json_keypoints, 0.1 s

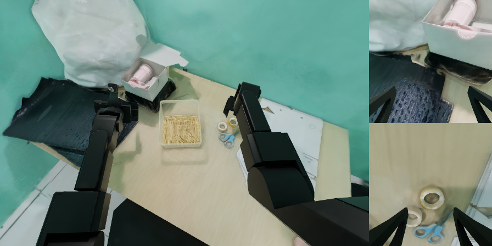R 588 -194 47, 3 -2 -100, -38 -92 1, 64. L 601 270 123, 84 9 -54, 1 -99 -15, 99. Base. Camera 218 27 645, 50 0 -87, 0 -100 0
{"right": {"points": [585.2, -191.5, 167.1, 604.4, -154.8, 46.9, 572.3, -232.6, 47.4]}, "left": {"points": [500.0, 259.3, 187.9, 601.3, 211.4, 114.4, 600.1, 329.1, 132.4]}, "base": [0.0, 0.0, 0.000]}

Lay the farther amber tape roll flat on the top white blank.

{"right": {"points": [585.4, -191.4, 167.2, 604.8, -154.2, 46.9, 572.2, -233.2, 47.6]}, "base": [-0.2, 0.1, -0.001]}
